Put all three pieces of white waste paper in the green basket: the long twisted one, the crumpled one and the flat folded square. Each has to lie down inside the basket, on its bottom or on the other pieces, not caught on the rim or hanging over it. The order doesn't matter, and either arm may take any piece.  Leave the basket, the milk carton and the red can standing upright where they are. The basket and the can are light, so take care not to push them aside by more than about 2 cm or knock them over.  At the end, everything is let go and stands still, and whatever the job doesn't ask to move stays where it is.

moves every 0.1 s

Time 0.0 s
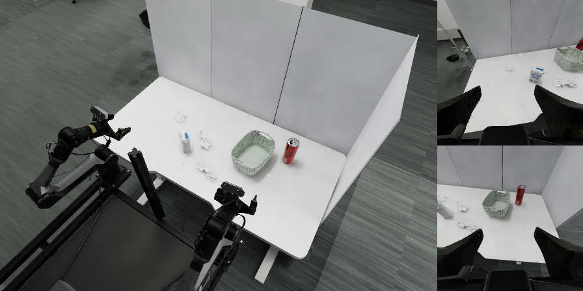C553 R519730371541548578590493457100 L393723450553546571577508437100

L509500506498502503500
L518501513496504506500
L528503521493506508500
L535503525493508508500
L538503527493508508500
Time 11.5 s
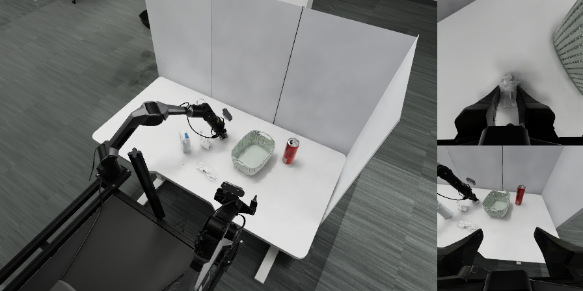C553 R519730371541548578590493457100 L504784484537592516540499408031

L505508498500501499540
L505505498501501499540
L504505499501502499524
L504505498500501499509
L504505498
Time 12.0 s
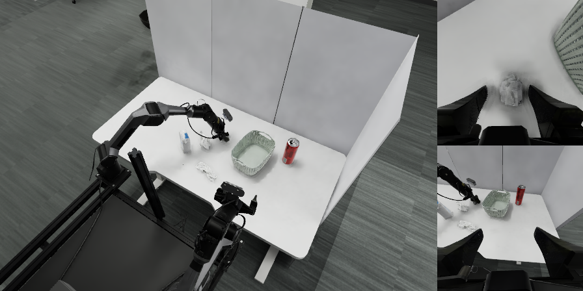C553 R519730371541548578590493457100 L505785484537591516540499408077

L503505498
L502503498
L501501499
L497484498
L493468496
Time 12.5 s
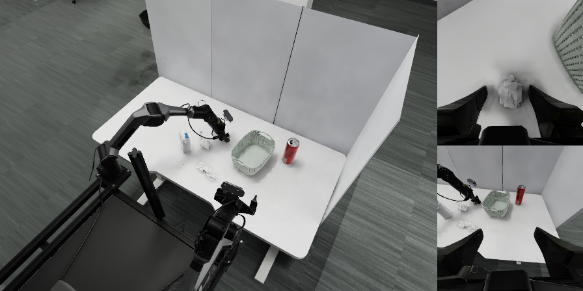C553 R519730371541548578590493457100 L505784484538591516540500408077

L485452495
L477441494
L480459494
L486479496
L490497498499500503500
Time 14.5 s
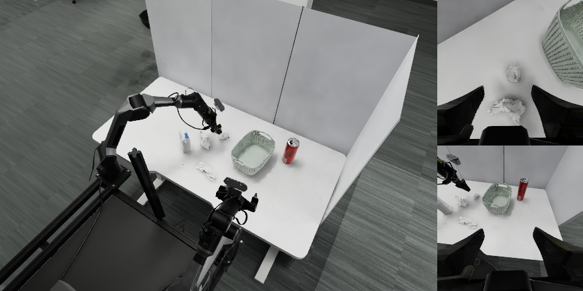C553 R520732374537558573591493460096 L492765483536592517544500410089

R512499525488496504500 L467479510502491496500
R512499529488495504500 L466481508502491496500
R512498532488494504500 L464482507502491496500
R512499532489494504500 L465484506502491496500
R510496537490492503500 L464484504502491496500
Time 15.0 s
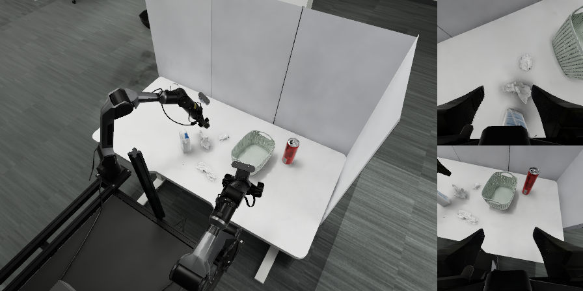C553 R524733385527573563594493468096 L476757485536590524556500417089

R508493542490490502500 L463485504503491496500
R506491544491490503500 L464486503503492496500
R504490545493489502500 L464486503502492496500
R502491545494489501500 L464487502502492496500
R499492546494489501500 L464487502502492496500
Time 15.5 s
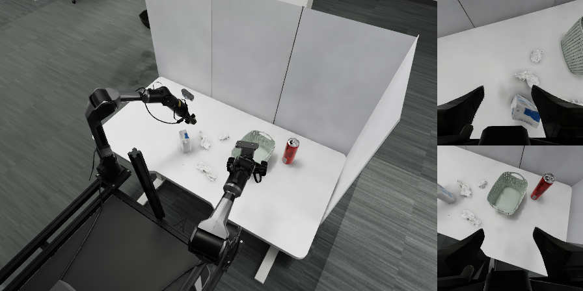C553 R526730402515581556598494482096 L459751485535589530566500425089

R498494533496492501500 L477491502502494497500
R498497532496493501500 L477491502502494497500
R496501535494492502500 L473490502502494497500
R495500542494490502500 L466488501502493497500
R495502530495493502500 L476491502502495497500
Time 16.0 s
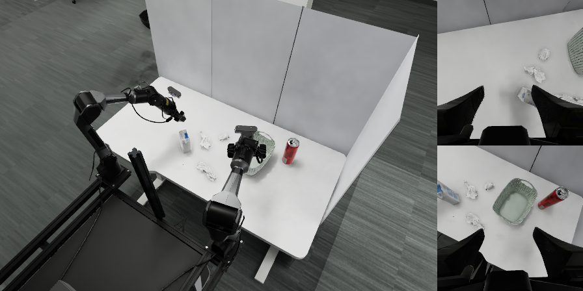C553 R525729417508585552600495494096 L446747485534587535573499431089

R494504530496493502500 L476490503502494497500
R492506533495493502500 L472488503502493498500
R491508541494491502500 L466486503502492498500
R493506529496493501500 L475490502501494499500
R492509528496493501500 L474491501500494499500
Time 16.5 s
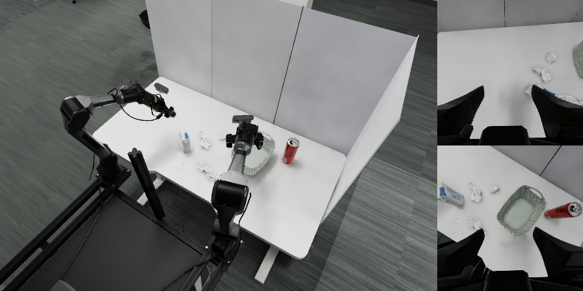C553 R523732430502588547600496503096 L435742486533585541579499439089

R491511531496493501500 L470489501500493499500
R489514539495492501500 L464486501501492499500
R492511528496494501500 L475491499500495499500
R490513527496494501500 L475491498500495499500
R489515529496494501500 L472490497500494499500
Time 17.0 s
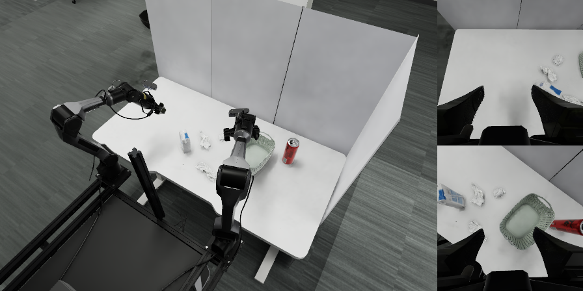C553 R519736443497590543599497512096 L422736487530584546585498447089

R487518536496493501500 L466487496500493499500
R490514525496495501500 L476491497500495499500
R489516524496495501500 L476491494500495499500
R488519526497494501500 L473490493501494499500
R486523533497493501500 L466487491501493498500
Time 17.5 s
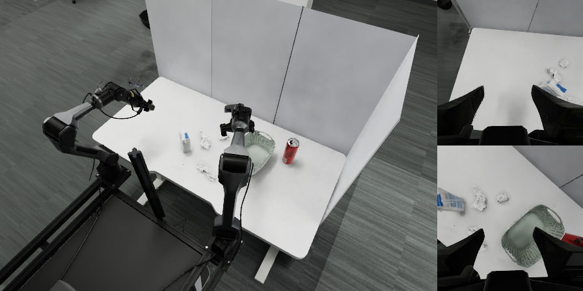C553 R515744455494592538598499519096 L409731485526582551590498457089

R490518523497494501500 L477491493500496499500
R489519523497495501500 L491497496
R488521524497495501500 L501501498
R486526529497494500500 L502501500
R489520520498495500500 L503500500
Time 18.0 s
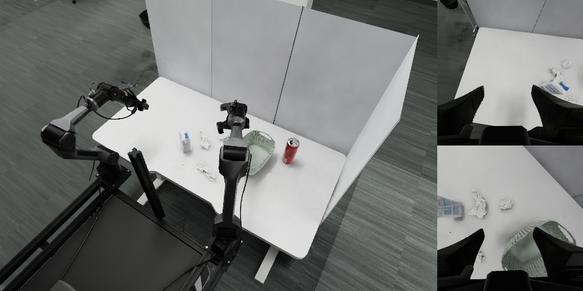C553 R511753466491593535597500526096 L405729484525582552591498459089

R489521519498495500500 L503500500
R489523522498495500500 L502501500
R488526526498495500500
R490522518498496501500
R492520514498496501500
